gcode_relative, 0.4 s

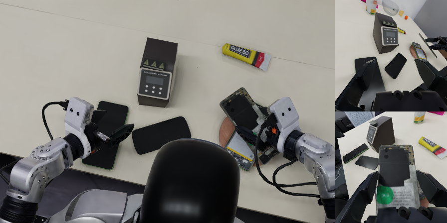R 289 -92 95, 45 75 -48, 78 -59 -20, 74. L 211 191 123, 77 -50 -40, -34 -85 40, 81. Camera -68 12 955, 36 9 -93, 23 -97 0

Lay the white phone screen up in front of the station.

T1 G91 G1 X3.6 Y6.8 Z42.5 A14.3 B-2.3 C2.5 S32.8
T2 G91 G1 X21.8 Y-31.0 Z37.3 A-10.8 B-8.8 C-6.4 S82.6
